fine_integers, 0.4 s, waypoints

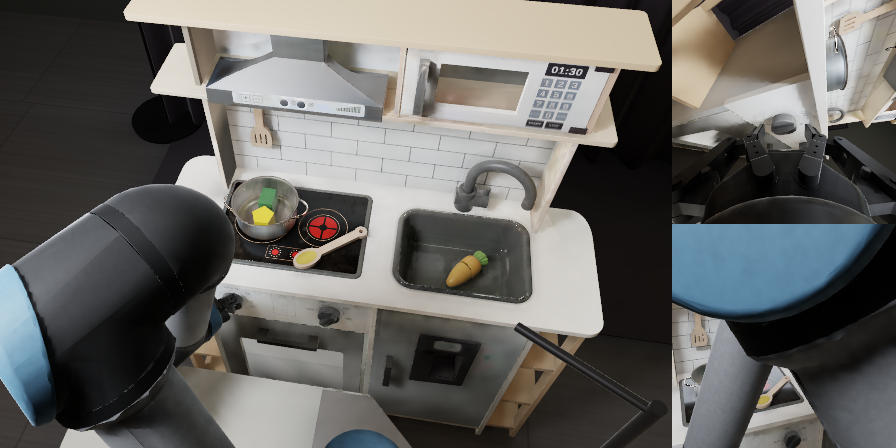R 290 284 -62, 72 -64 -26, 0 -38 93, 62. Camera -202 2 856, 61 10 -78, 17 -99 0
28990,28380,-6249,18371,5306,7812,6198

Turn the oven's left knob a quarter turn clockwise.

29158,28251,-6358,18302,5385,7783,4778
